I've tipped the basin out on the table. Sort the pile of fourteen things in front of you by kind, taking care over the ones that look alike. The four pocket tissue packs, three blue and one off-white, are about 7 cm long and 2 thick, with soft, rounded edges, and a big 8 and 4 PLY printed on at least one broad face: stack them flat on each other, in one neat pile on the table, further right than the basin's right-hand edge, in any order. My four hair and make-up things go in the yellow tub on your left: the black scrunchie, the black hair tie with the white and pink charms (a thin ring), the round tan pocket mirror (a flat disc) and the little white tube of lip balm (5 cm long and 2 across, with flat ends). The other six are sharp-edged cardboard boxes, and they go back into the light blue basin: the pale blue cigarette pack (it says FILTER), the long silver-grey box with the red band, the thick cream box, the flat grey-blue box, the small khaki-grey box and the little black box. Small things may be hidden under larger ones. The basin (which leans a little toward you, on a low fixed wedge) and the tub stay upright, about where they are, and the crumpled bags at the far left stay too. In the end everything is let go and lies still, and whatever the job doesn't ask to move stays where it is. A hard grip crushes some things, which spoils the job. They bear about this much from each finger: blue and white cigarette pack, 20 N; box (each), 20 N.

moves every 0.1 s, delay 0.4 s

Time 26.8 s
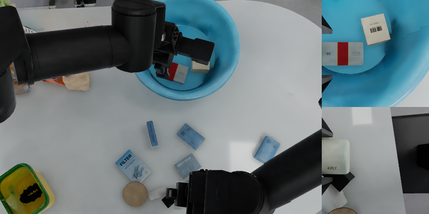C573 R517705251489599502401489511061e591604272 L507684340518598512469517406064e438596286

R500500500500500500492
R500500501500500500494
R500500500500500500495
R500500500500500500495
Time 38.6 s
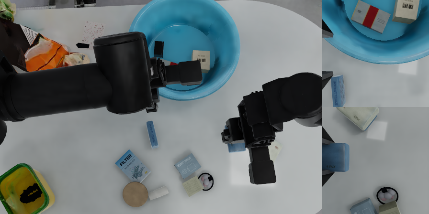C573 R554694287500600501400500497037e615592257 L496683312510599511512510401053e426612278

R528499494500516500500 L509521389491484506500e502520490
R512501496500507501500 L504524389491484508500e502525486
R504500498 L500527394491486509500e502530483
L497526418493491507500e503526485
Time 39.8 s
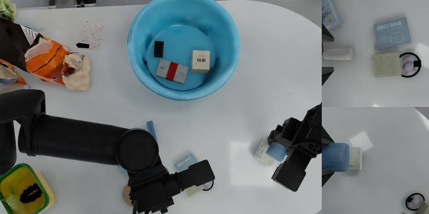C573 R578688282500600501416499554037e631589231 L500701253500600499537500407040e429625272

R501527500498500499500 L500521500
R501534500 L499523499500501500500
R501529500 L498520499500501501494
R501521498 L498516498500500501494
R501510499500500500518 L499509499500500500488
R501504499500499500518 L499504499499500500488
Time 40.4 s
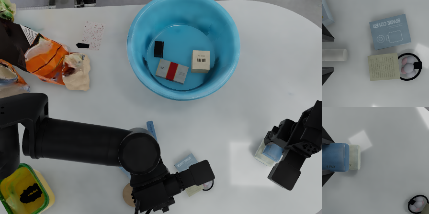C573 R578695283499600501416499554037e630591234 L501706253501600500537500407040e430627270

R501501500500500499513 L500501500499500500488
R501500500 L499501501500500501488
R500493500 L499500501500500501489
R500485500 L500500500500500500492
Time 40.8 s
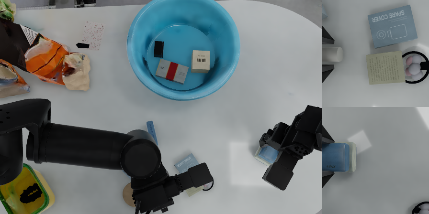C573 R578702282499600500415499553046e628593237 L501711253500600500536500407030e430629269

R500470502 L500500501500500500494
R500460502 L500500500500500500494
R499464503 L500500500500500500504
R500472503
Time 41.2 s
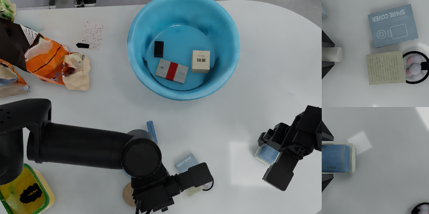C573 R578700282500600500416500554053e629593236 L500712253500600500536500407021e430629269

R500485502
R500494502
hold
hold
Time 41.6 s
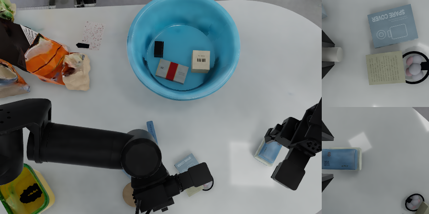C573 R578687282500600499416500554053e631589232 L501712253500600500536500407021e430629269

hold
L500489500
L499479500
L485467501
L470461501
L455464501501499500500
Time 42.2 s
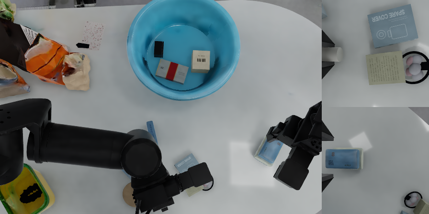C573 R578685282500600500416500553053e632588230 L500711253500600500536500407021e430628269

L447469499501498500500
R490502496500496500500 L441474498
R481503491500492500500 L441475498500498499500
R463507480499482501500 L440477499
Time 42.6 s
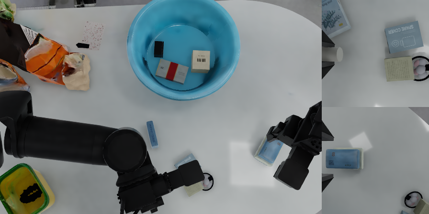C573 R578685282500600500416500554053e632588230 L492698253500600499536500407021e420622269

R451510473499475500500 L439479499501498500500
R442512468499468500505 L439481499
R441513468499464500505 L438483500501497500500
R442514467499463500508 L437485500501497500500
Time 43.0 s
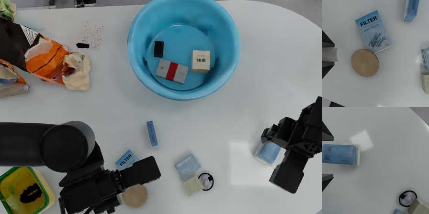C573 R573685280500600501411500546053e630589234 L468688252500600499538499408021e398611260

R442514468499463501506e459525541 L436487498
R444515468499466500500e454528537 L437492496501499501500
R445516472499471500500 L436496494e494451425
R459516478499479501500 L449506492499499501500e499463448
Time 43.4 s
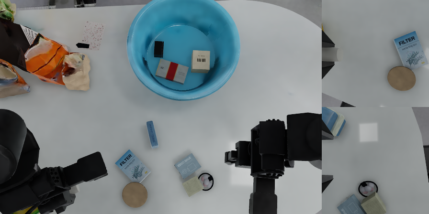C573 R550690270500600501400500503058e621594249 L443682253501600499541499409021e380596239

R474516486500487500500 L462514490e502476471
R489510492500495499500 L483512490
R496504496 L497505494
R501502499
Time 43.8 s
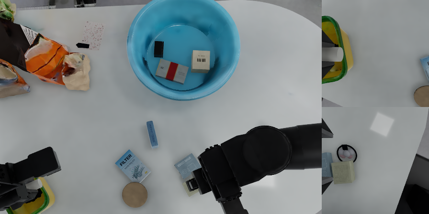C573 R528695260499600501409500459062e605603264 L422680255501600502542501409021e373581216

R500502499
hold
hold
hold
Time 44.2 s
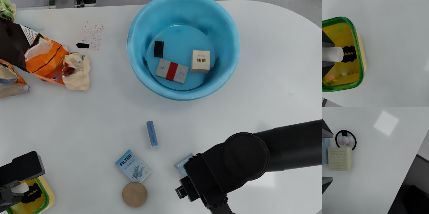C573 R524698258500600501412500453062e598606267 L415683253500600500543500409021e373577211

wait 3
R499507498501500498500 L500512500500499500506
R498514497503500495500 L499525500
R499520496502500495500 L500543498
R500523498501500497500 L500554498
R502520500501500499495 L501545496
R502516499500500499495 L500530496
R501509499500500499492 L500514499500500500514
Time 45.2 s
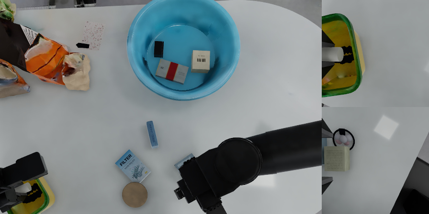C573 R523702257504600503412505453062e595609268 L414690253500600501543501410021e373580213

R500503500500500500492 L500505499500500500509
R500500500500500500492 L501500500500500500505
R500500500500500500492
R501500501500500500492 L501488501
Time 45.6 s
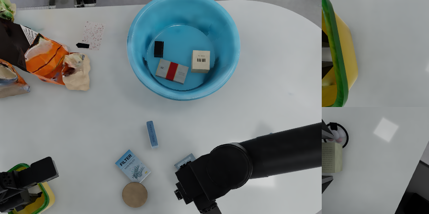C573 R524709257506600504412507453058e593612268 L414705253500600500543500410023e373588220

R501500501500500500492 L501477501
R500500500500500500494 L500457502
R500500500500500500495 L500443502
L500449505
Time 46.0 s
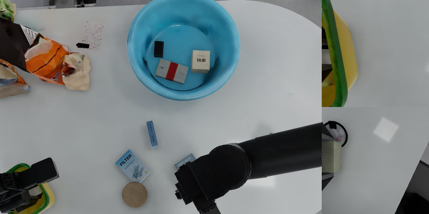C573 R523710257506600504412507453048e592613268 L415705252500600500543500410030e373587220

L500462505
R500500500500500500507 L500481503e502485494
L500493503e501491500
hold
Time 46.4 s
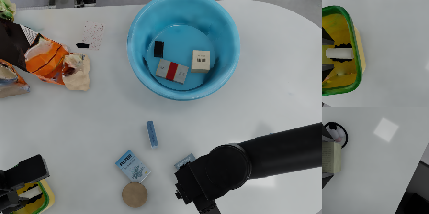C573 R523710257506600504412507452044e592613268 L415688252500600499544499410030e373579213

hold
hold
R500487500
R500473500
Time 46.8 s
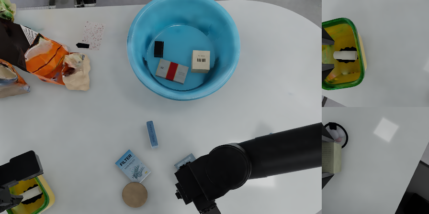C573 R523710257506600504412507452044e592612268 L415681252500600500543500410030e373574210

R499456514502502501500 L511502501500502500500
R499446526504503502500 L523503502500504500500
R499451548507505503500 L546505505500509499500
R499461561508507504500 L560506508500513499500
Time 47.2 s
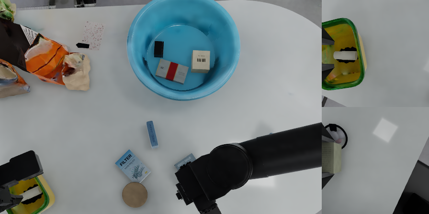C573 R524707256507600503412507453044e593611268 L415681253500600500543500410030e373575211

R501470570510509504500 L569507510501517498500
R501474572510509504500 L568507512501517499500
R501479572510510504500 L569508510500518499506
R501481573511511504500e499494502 L569509510500519499506
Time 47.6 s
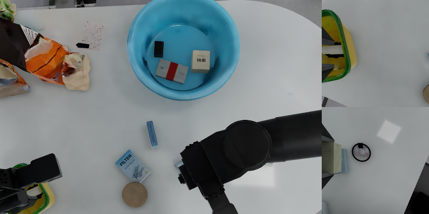C573 R524689269504600508410507458044e598601269 L426683252499600499537500407030e375585222

R502485572511511504500e496499503 L567510508500520500513
R501489571510511504500 L565510508500520500510
R501494571509510504500 L565510507500520500516
R500495572510510504500 L565510507500521501511e576498546
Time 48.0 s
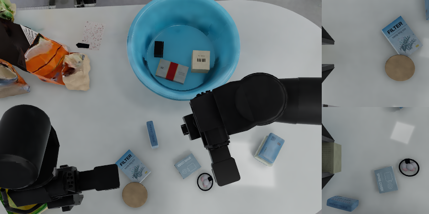C573 R525679297501598522404507471044e600593270 L454686255500600500513500401033e390607251

R501501573510510503500 L565510508501520501516e577492538
R500507571509509503500 L565509509502519500511
R501520566508509503500 L565510507501518500509
R502530562507508503500 L565511506501518500500e573475515
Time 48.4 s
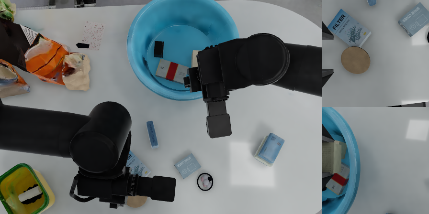C573 R527676326500594535401505487044e596593273 L481690256501600499485499401049e418614273

R502545542505506502500 L563512507501516500500e568476508
R502551525503505500500 L557513512502514502500
R501545509 L544513506501510501500
R500532504 L541513499499507501500e502581452
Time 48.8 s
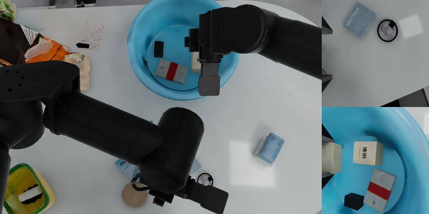C573 R528680355500588548400500499044e584596277 L509695257501600499460499408063e446613281

R501515502 L535507494499504500500e501567459
R500506499 L525503492e501552465
L516500489e501539473
R498500500 L509498488e501525481
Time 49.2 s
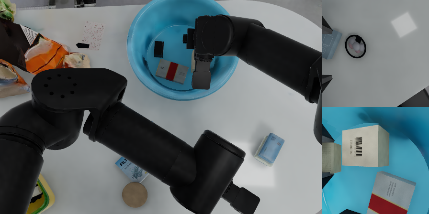C573 R529697365502586551400499505044e569605278 L525700262500600501446501416063e461614280

R498500499 L504499488e501512491
R498500499 L501501491e501500500
L500501497e501492507
Le501490508
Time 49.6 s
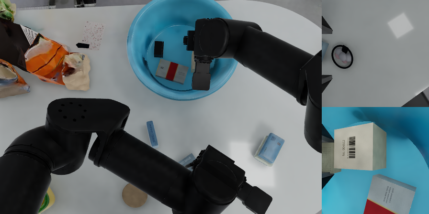C573 R530700365502586551400500505044e567607278 L532701262501600501443501418063e461627272

Le501490508
Le501490508
Le501490508
R500500500500500500514 L502502500500514500500
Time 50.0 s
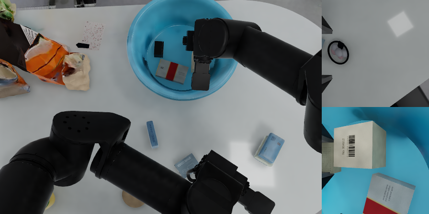C573 R529700365502586551400500505044e567607278 L533701260500600500444500417063e461631268

R499499500500500500513 L503506501500528500500
R499491495500500500510 L499507504501534501500e485491509
R499483490 L498507505501534501500e486491508
R501466482 L498508503501534501500
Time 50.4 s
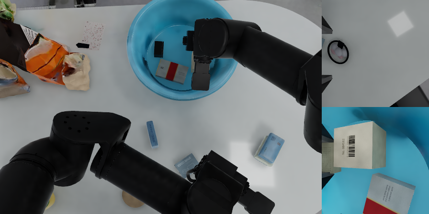C573 R529700365502586551400500505045e567606278 L533701259501600499440500420063e460631269

R500453475 L499507504501534500500
R498446472 L498512505501526501500
R497446472 L497517506501518501500e498503498
R498458479 L498519502500509501494e497512492
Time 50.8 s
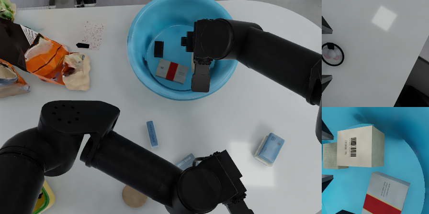C573 R529695362503586550400501505056e573604278 L534703259500600499410500457063e456627273

R498470486e518494494 L498519499499501500494
R500485493e510500496 L499510500500499500488
R499496497 L499504500500500500488
L500501500500500500488
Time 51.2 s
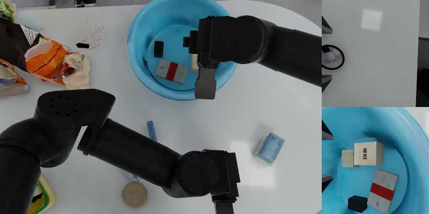C573 R529676351503586550400500505056e589596275 L534708260500600501400500490063e456624275

L500501500500500500488
L499501499500500500488
L499501499500500500488
L500500499499500500488
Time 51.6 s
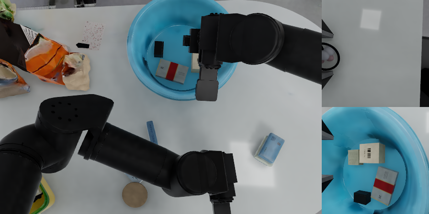C573 R528670348502586551400500505056e592595274 L534712260500600500400500490050e455626273

L500500500499500500488
L500500500500500500488
L499500501500500500488
L499501500500500500488
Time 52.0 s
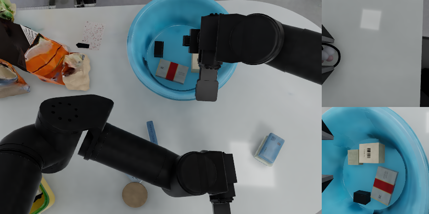C573 R528670348502586551400500505056e592595274 L534712260500600500400500490034e455626273

L499501500500500500488
L499501500500500500489
L499501500500500500494
L499501500500500501494
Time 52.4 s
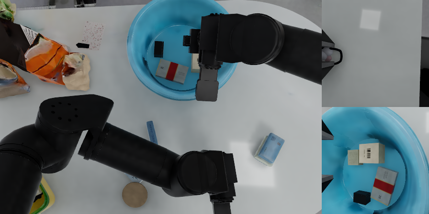C573 R528670348502586551400500505056e592595274 L534712260500600500400500491021e455626273

L499501500500500501494
L499501500500500500504
hold
hold
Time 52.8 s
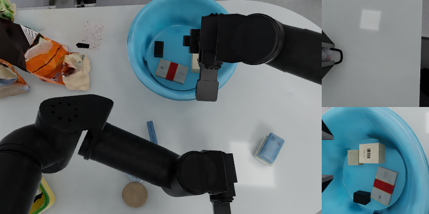C573 R528671348502586551400500505056e592595274 L534712260501600500400501491020e455626273

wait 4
L499489500
L499477500
L483467499500504500500
L465464498500508499500e458487507
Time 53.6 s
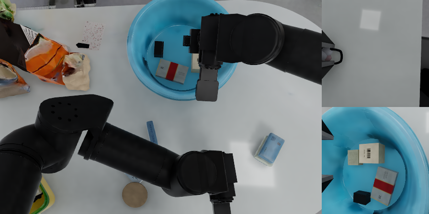C573 R528671348502586551400500505056e592595274 L534712260501600500400501491020e455626274

L448470497500511499500e443485504
L443476495500512499500
L438480495501514500500
L438482495500516500500
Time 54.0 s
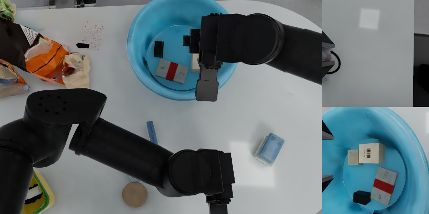C573 R528671348502586551400500505056e592595274 L529703259499600500400499494020e449623276

R500503488499503501500 L437483495500517500500
R499505475497505502500 L437484496501517500500
R496512453493511504500 L436486495501517500500
R495515439491516505500 L435486496501517500500
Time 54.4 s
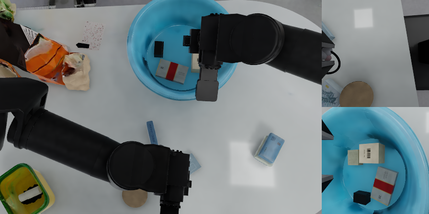C573 R528671348502586551400500505056e593595274 L505695258500600500401500513020e425614276

R493520429488519507500 L435487496501517501500
R494520427486522508500 L436487496501517501500
R494521428485524508505 L436488496500517500500e458481445
R493523428485524508505 L436489497500516500500e463487438
